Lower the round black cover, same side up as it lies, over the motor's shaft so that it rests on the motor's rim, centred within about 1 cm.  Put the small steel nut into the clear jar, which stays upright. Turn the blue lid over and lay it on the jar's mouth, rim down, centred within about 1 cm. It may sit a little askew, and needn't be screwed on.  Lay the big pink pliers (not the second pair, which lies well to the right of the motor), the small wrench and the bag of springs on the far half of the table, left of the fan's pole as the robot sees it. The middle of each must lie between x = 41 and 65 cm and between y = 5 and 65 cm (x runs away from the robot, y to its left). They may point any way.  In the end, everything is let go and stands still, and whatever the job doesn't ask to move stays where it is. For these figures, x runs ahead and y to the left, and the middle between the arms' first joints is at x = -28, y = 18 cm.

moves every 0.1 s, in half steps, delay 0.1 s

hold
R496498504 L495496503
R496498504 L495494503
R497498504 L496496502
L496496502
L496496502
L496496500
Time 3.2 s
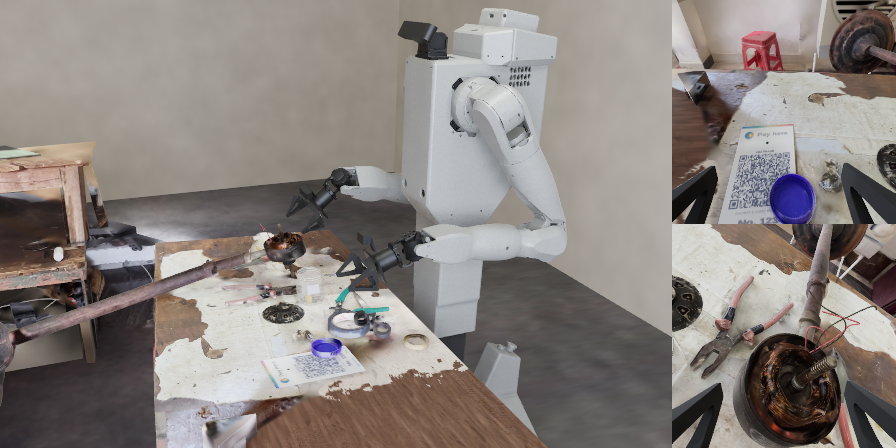C520 R466683761427562471441464572089e605675815 L504682645411535469468502595089e653673702

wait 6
R499500498 L499502503499502498500
R500502496497502499500 L497504504498506496500
R498504492e511504459 L492508506495514494500
R498504487496504500500e514506444 L487510506492518488500
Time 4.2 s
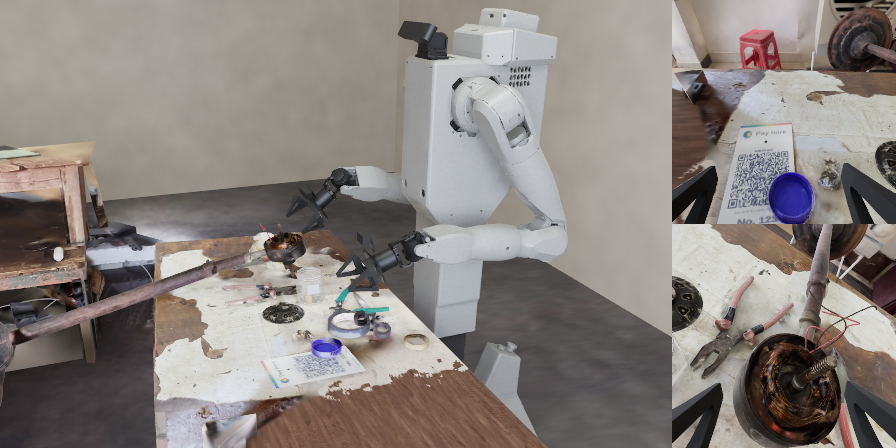C520 R466684761427562472441463572089e605676813 L504682646411536472471502596089e653673699

R497504477490508498500 L483512506488524486500
R495506476489508496500 L478512509487530484500
R492506471487510497500 L477516507487532482500
R494508465486510498500e510502426 L478516505485532483500
R494512456485510496500e510500421 L478514505485532483500
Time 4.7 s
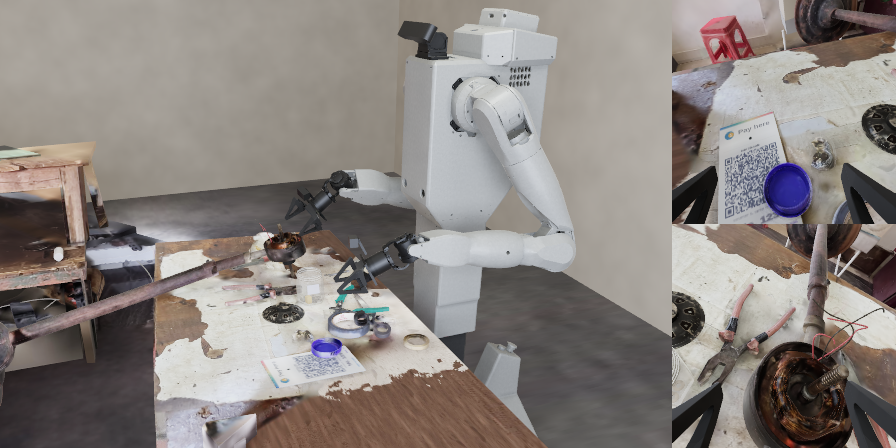C520 R465684757425560472446470579089e607677801 L500687649412547490495513599089e652673680

R492512453484512495500 L479516506485532483500
R485512452484510495500 L477514503485530483500
R481512449484508495500 L477516503484532481500
R476516443486506494500e472506462 L475514504484532481500
R470518437486504494500e461508471 L476512501483532484500
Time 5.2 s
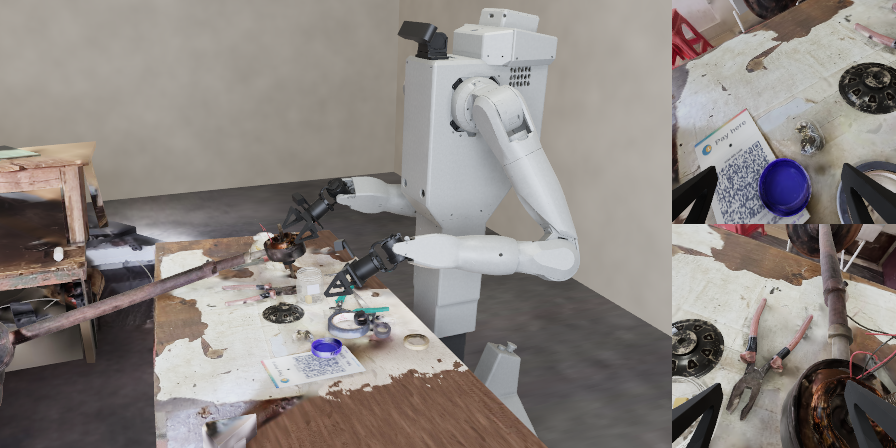C520 R462688744426560470453484587089e605677783 L494693654422562511530522593089e645669653

R465520439490498494500 L477510498484530486500
R461520448494496492500 L477512498486528485500
R460518451496496493500 L479512497486526485500
R461518450496494493500e437512500 L478508496487526487500
R461522454496494493495e437512507 L478506496488524486500
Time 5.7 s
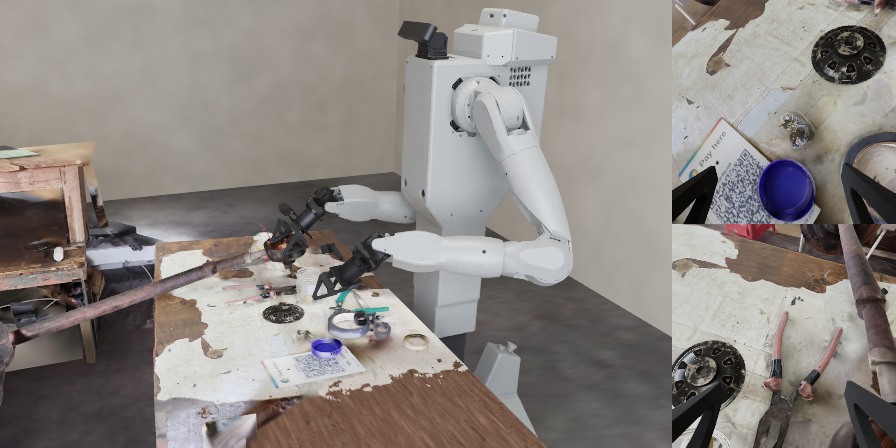C520 R454693731430562465450492586089e595679778 L490697657435573522554524580089e634664635

R457526463499494494495 L478508496487522488500
R451530478501496493489 L478504496488522490500
R453532477500496491492 L481506498489522487500
R452536480500496491485 L480506496489522487500
R451538487502498490489e435502504 L475502495488522490500
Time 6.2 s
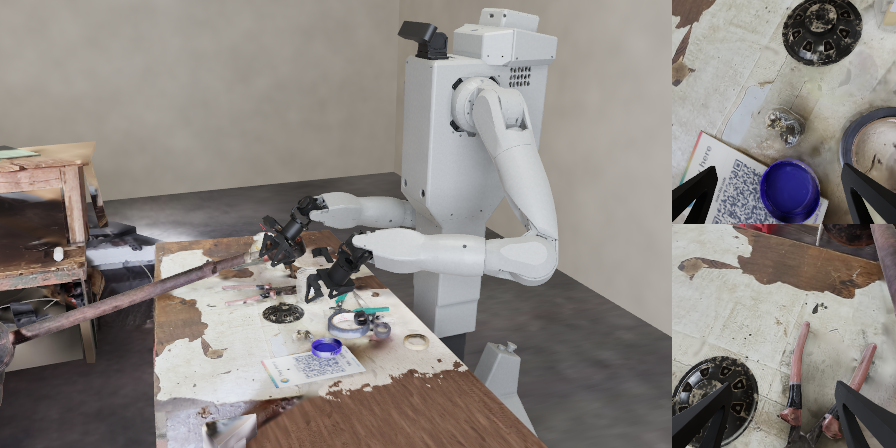C520 R445701722437567461445497583072e581681777 L487702659451583528573522564089e621658624

R453548490504498489485e436502510 L476504496489522492500
R453556501506500490490 L477506498490522489500
R468560503506500490492 L479506499490522489500
R481558503504500491500 L477504498490522489500
R490548507504500494500 L476504501490522489500
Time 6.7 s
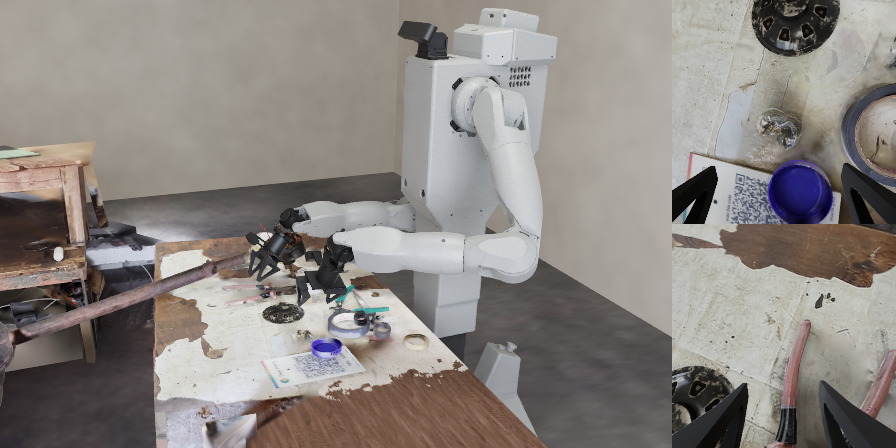C520 R436715720444574462444500583051e569681777 L484706660467590529587517546089e607654619

R496540509504502494500 L474508502489524487500
R497526508 L474508506489526487500
R496514504e488502517 L471508510489528487500
R496506502e490502521 L470510511488530486500
R496504509 L467516510487532484500
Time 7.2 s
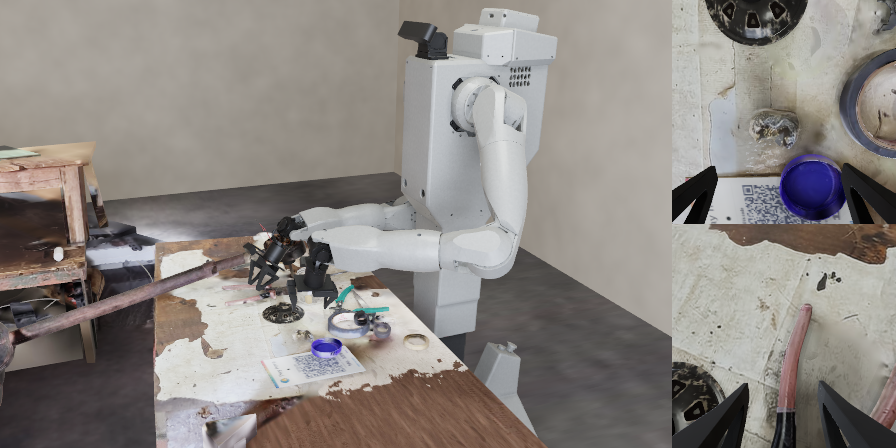C520 R435722721447576464445501583050e567681777 L481710661487596526597507522089e592651618

R497500504 L467532510492524488500
L468548512495518494500
L484546508496510497500
L499540507
L501518506
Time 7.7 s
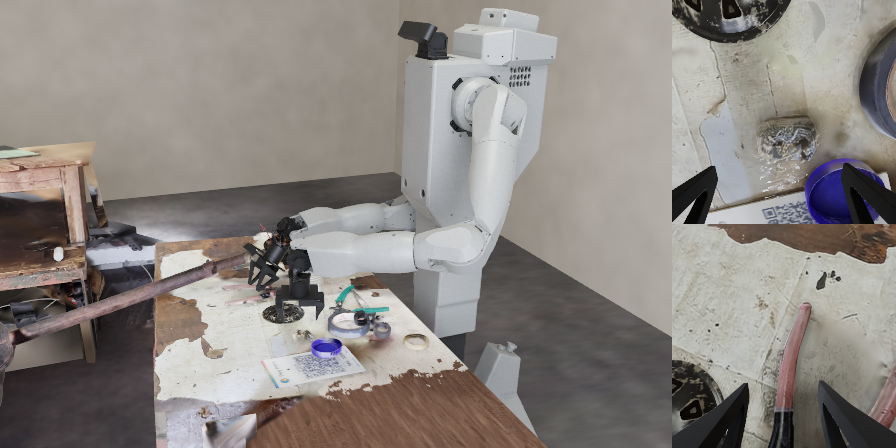C520 R435722722447577464445500583050e566681779 L475720662499598521600500505089e579651622

Re494500510 L500504504
Re494500510
R496500504
hold
hold
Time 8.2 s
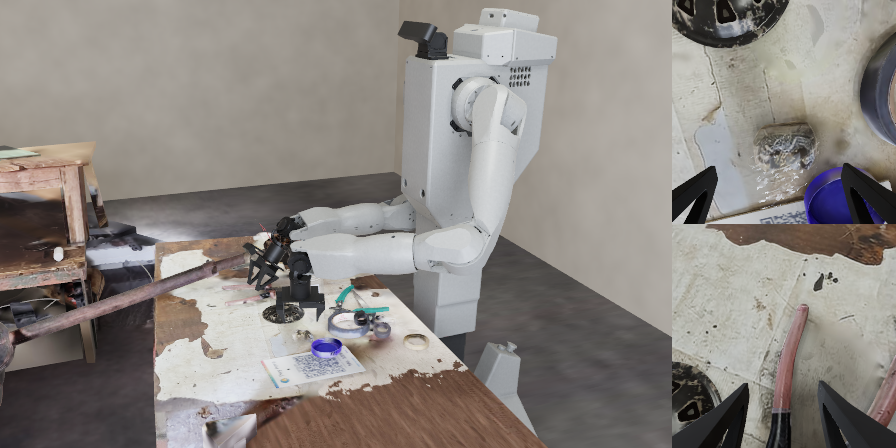C520 R434722722446576464445500583050e565681779 L475721663499598521600500505089e580652623

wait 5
R502506499502502499500 L502510499
R504510500501506497500 L504518498
R509524500503514496500 L505538497
R516534492502518495500 L509554500
R517540485499512494500 L509554504
R515544486500506496500e506500495 L509546509
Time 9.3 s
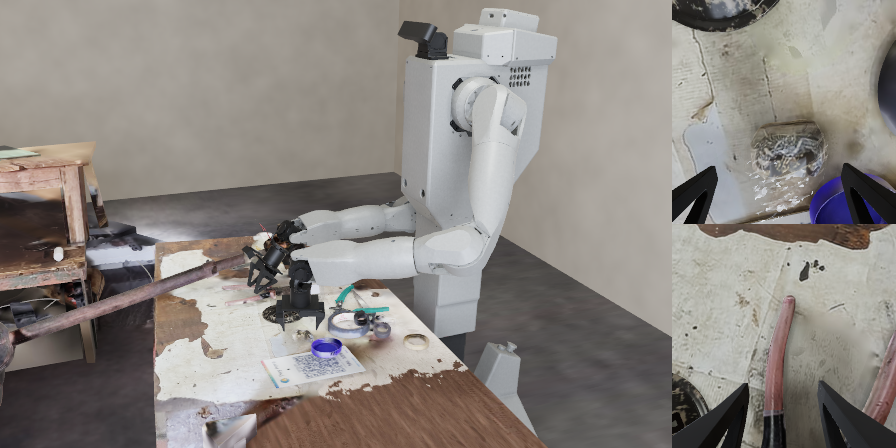C520 R434726723444578471453499588050e567680775 L476728661498598520600501505089e580653625

R509534496499502498493e498502514 L501528506
R502524508502500499493 L500518504
R499516512503502501494 L500514504
R500512504 L502514504
R504510498e494502519 L502512504501500497495
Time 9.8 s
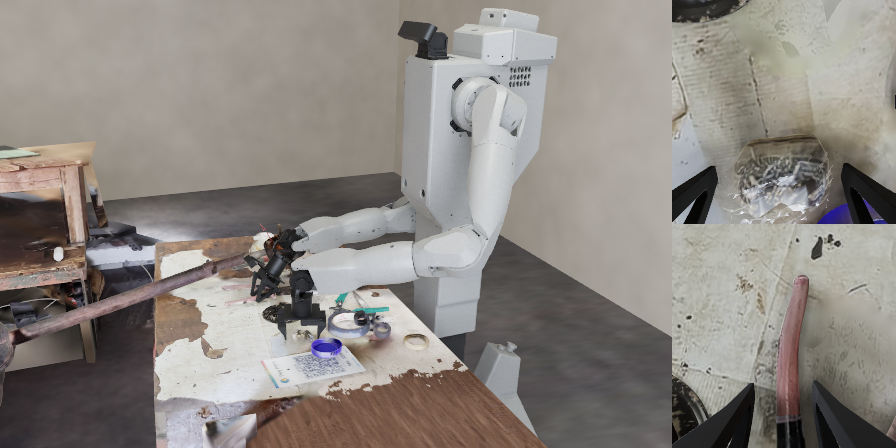C520 R436733722445579472455500589041e567680774 L476734662498598521600501505089e580655627

R504506498e492504524 L502512504501500497495
R500502504 L502508504
R497502508 L502506504
R500502504500500500460 L503506505500500500495
R502502504500500500460 L503506505500500500495
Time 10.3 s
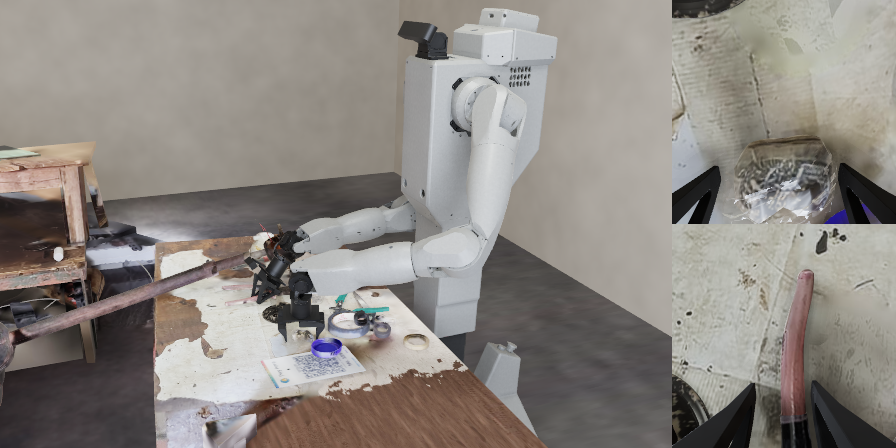C520 R436734721445579472455499589032e566681777 L476735662499598521600500505083e579656628

R503502501499500498477 L504506504500500500494
R502502499500500500484 L504504504500500500494
R504502498500500500484e494502519 L504506504501500497494
R504502500500500500484e493502521 L504506504501500497494
R502502504 L504506503499500498494
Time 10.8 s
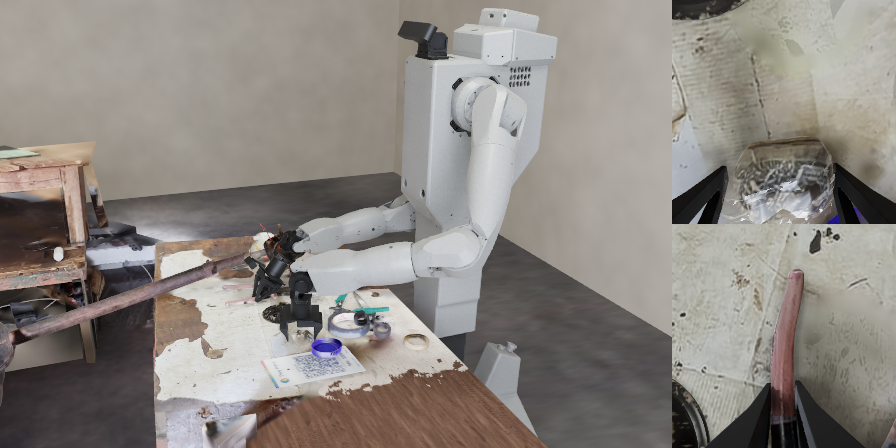C520 R436734722444579473456500590017e566681778 L475735662498598521600501505073e579656628

L504504503500500500494
L504504504500500500494
L506506504501500497494
L506506504501500497494
L505504502499500498494
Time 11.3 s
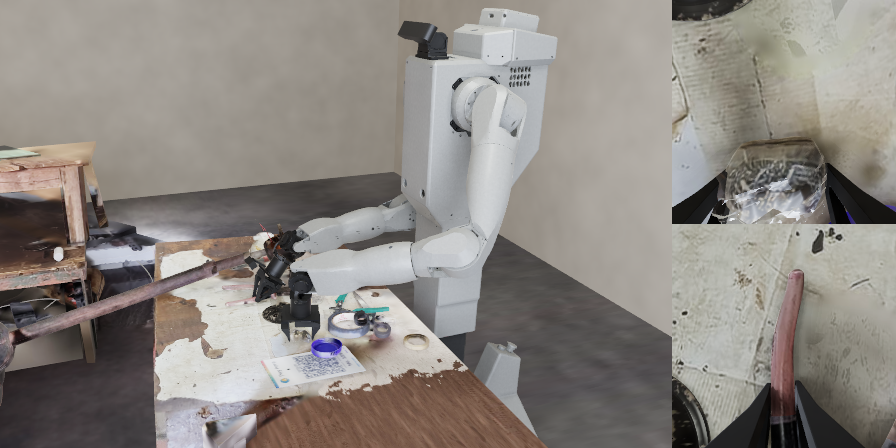C520 R436734722445579472455500589017e565681780 L475735662498598521600501505063e579656628

L505504502499500498494
L505506502502500499495
L504506504502500499507
L505506502
L507506501
